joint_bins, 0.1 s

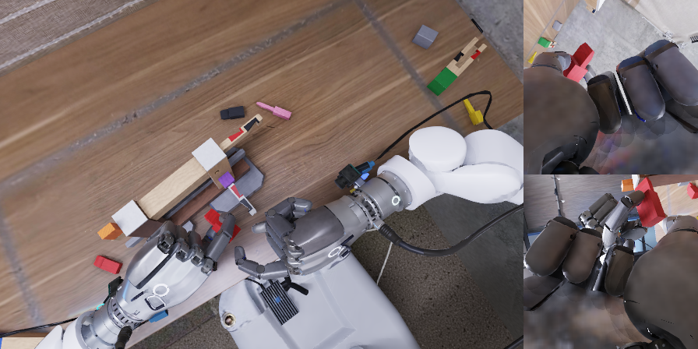R joints -50 -54 -21 -122 -105 27 -47, 408 11 256, 54 66 -52, 25 -71 -66, 42, tips -25 -138 238, -22 -185 237, -4 -138 138, 19 -142 130, 32 -145 124. L joints 45 51 23 -101 87 -40 55, 450 38 242, 46 -69 -55, 10 -58 81, 16, tips -45 154 226, -44 176 227, -18 138 131, 4 142 127, 22 145 123. Camera 386 2 768, 18 -11 -98, -54 -84 0

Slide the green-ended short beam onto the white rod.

128 129 133 134 147 131 130 121 128 128 128 128 128 128 128 128 128 128 128 128 128 128 128 128 128 128 128 128 128 128 0 128 128 128 128 128 128 128 128 128 128 128 128 128 128 128
